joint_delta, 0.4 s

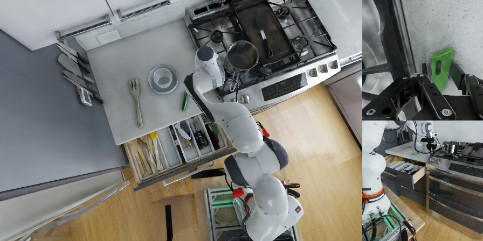R joints 26 43 -15 -72 3 121 9, 749 187 16, 15 -13 -98, -10 98 -15, 40. Camera 314 361 1017, 18 -1 -98, -11 -99 -1

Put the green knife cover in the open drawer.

R496504504506501500497496
